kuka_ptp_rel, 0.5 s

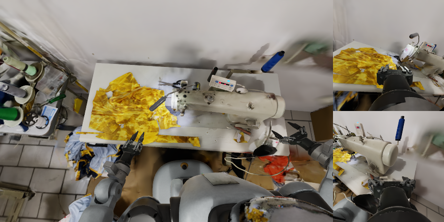R joints -109 65 84 114 14 -27 -65, 297 -456 128, 74 31 -59, 38 -93 -1, 102. L joints 151 -48 -62 -132 -64 -6 14, 301 276 151, 85 -39 -36, -25 -89 37, 35. Camera 135 152 1009, 31 -2 -95, -6 -100 0

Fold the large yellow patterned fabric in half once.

END
